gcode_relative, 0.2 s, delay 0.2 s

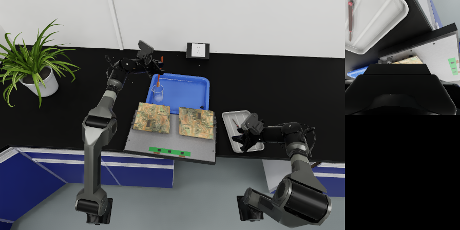R 254 -265 133, 43 50 -75, -76 65 -2, 42. L 590 62 222, 61 -65 -46, 69 72 -9, 7. Camera -146 27 866, 57 -2 -82, -2 -100 1

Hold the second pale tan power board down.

T1 G91 G1 X0.0 Y0.0 Z0.0 A0.0 B0.0 C0.0 S42.6
T2 G91 G1 X-0.3 Y0.4 Z-11.5 A0.2 B0.2 C0.0 S0.0
